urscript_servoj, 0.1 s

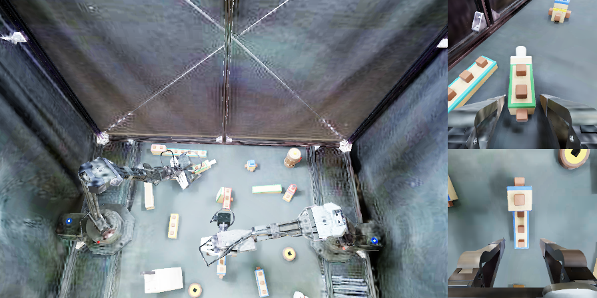R joints 9 24 -11 0 75 101, -84 -2 107, -1 0 -100, 3 100 0, 51. L joints 45 17 48 25 -31 -12, 276 125 15, 39 -71 -58, -88 -48 -1, 46. Camera -220 6 1246, 44 0 -90, 3 -100 2
servoj([0.1587, 0.4181, -0.1877, 0.0041, 1.3105, 1.7690]) # right
rq_move(42) # right
servoj([0.7921, 0.2928, 0.8395, 0.4315, -0.5446, -0.2046]) # left
rq_move(61) # left

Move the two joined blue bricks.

rq_move(38) # right
servoj([0.7962, 0.2847, 0.8444, 0.4314, -0.5435, -0.2100]) # left
rq_move(58) # left
